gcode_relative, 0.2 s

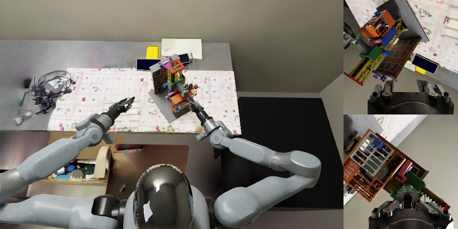R 575 -109 232, 86 51 -2, -29 52 80, 19. L 520 177 304, 80 -40 -45, 14 85 -51, 50. Camera -1 -19 1221, 43 -1 -90, -2 -100 0

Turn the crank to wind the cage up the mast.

T1 G91 G1 X-0.1 Y-0.2 Z3.4 A-10.3 B-6.1 C0.3 S0.0
